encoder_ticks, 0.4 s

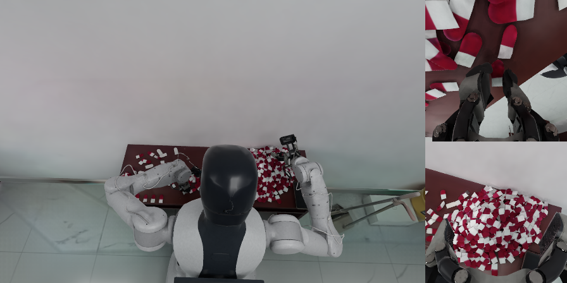R joints -85 -37 109 -126 -30 3 67, 457 -337 315, 79 23 -57, 30 -95 3, 120. L joints 26 -45 -3 -102 21 7 -72, 322 176 32, -6 -6 -100, -76 -64 9, 14. Camera -186 40 1403, 53 -1 -85, 3 -100 3
1083,1632,3288,616,1709,2079,2811,120,2348,1536,2008,888,2285,2129,1232,14

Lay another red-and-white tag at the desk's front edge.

1083,1632,3288,616,1709,2079,2811,120,2453,1700,1950,767,2203,2462,1326,0
